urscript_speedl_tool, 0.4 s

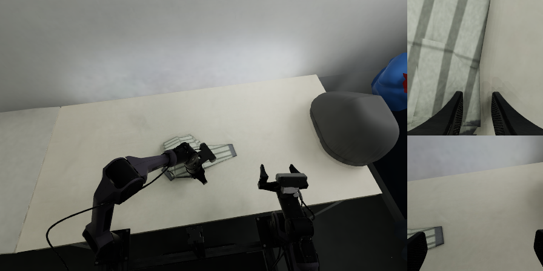R 249 770 319, -4 30 95, 100 7 2, 100. L -43 946 378, 13 99 9, 56 0 -83, 27. Camera 968, -1 86 51, 100 2 0

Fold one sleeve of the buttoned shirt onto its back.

speedl(in_tool([0.000, 0.000, 0.000, 0.00, 0.00, 0.00]), a=5) # right
rq_move(0) # right
speedl(in_tool([0.017, 0.000, -0.017, 0.00, 0.04, 0.02]), a=5) # left
rq_move(197) # left
